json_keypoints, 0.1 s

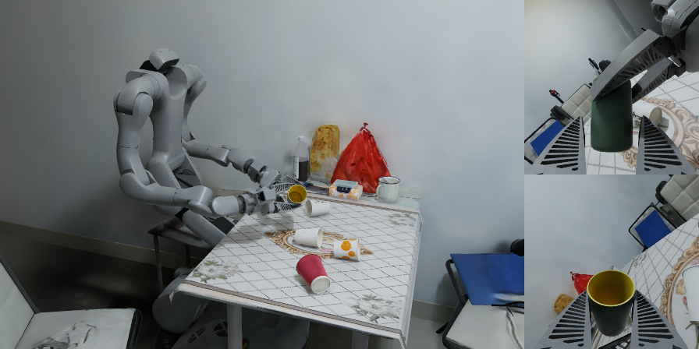R 531 -7 165, 60 80 -8, 43 -40 -81, 73. L 519 30 143, 88 -40 -24, -46 -63 -62, 94. Camera 1008 -1664 878, -33 88 -34, 94 35 0
{"right": {"points": [458.8, -103.0, 174.6, 510.8, 11.3, 202.6, 550.6, -26.2, 127.0]}, "left": {"points": [412.9, 77.4, 172.3, 493.1, -6.2, 107.5, 545.0, 65.7, 178.5]}}

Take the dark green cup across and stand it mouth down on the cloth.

{"right": {"points": [458.8, -102.9, 174.5, 512.0, 10.4, 200.3, 549.4, -25.1, 129.1]}, "left": {"points": [412.9, 77.2, 172.4, 494.2, -4.8, 108.9, 544.0, 64.2, 177.1]}}
